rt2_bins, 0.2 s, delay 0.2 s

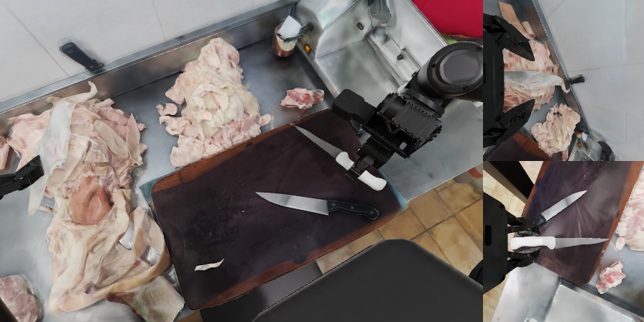R 265 -316 124, -1 0 -100, 39 -92 0, 30. L 601 378 216, 68 -42 -60, -54 -84 -2, 95. Camera 173 46 807, 32 -15 -94, -42 -91 0

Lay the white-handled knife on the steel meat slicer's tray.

0 128 128 127 128 128 129 255 128 128 128 128 128 128 0
